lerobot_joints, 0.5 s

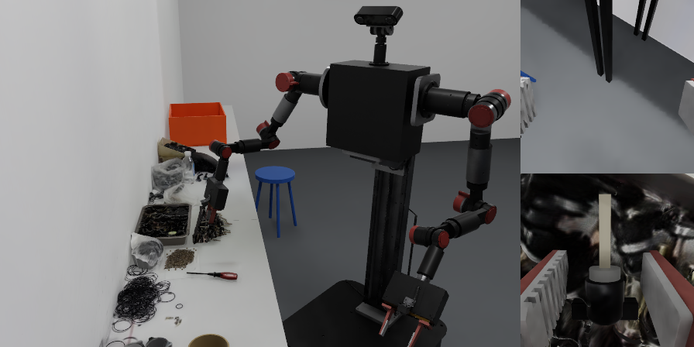R joints 93 -57 -82 -87 28 79 14, 359 -550 36, 25 -11 -96, -39 -92 0, 35. L joints -79 -89 103 -101 17 44 -20, 548 396 81, 75 2 -67, 0 -100 -2, 70. Torso joints 661. Base. Camera 1478 795 872, -68 -64 -34, -69 73 0
{"right_j1.pos": 92.5, "right_j2.pos": -56.9, "right_j3.pos": -81.6, "right_j4.pos": -87.0, "right_j5.pos": 28.3, "right_j6.pos": 79.4, "right_j7.pos": 14.4, "right_grip.pos": 50, "left_j1.pos": -78.7, "left_j2.pos": -88.7, "left_j3.pos": 103.4, "left_j4.pos": -101.1, "left_j5.pos": 17.3, "left_j6.pos": 43.6, "left_j7.pos": -19.6, "left_grip.pos": 100, "t1.pos": 661.0, "forward.pos": 0.0, "left.pos": 0.0, "turn_left.pos": 0.0}

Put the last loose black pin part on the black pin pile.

{"right_j1.pos": 92.5, "right_j2.pos": -56.5, "right_j3.pos": -81.4, "right_j4.pos": -89.0, "right_j5.pos": 28.7, "right_j6.pos": 81.7, "right_j7.pos": 14.6, "right_grip.pos": 52, "left_j1.pos": -78.7, "left_j2.pos": -88.7, "left_j3.pos": 103.4, "left_j4.pos": -101.1, "left_j5.pos": 17.3, "left_j6.pos": 43.6, "left_j7.pos": -19.6, "left_grip.pos": 100, "t1.pos": 661.0, "forward.pos": 0.0, "left.pos": 0.0, "turn_left.pos": 0.0}
